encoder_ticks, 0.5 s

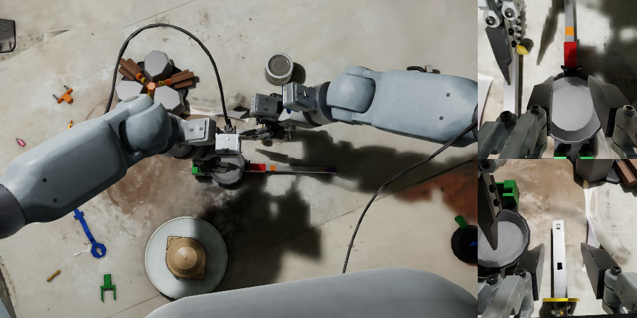R joints -10 56 -79 68 45 2 -21, 422 -35 68, 12 63 -77, 98 -18 1, 35. L joints 20 -58 58 -77 -13 14 39, 349 -12 77, -9 -53 -84, -98 17 0, 32. Camera 117 19 1204, 20 -3 -98, -14 -99 0
1936,2685,1150,2824,2560,2069,1813,35,2279,1392,2705,1176,1899,2206,2496,32

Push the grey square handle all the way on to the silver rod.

1920,2708,1149,2783,2561,2086,1811,34,2279,1392,2704,1176,1898,2206,2496,32
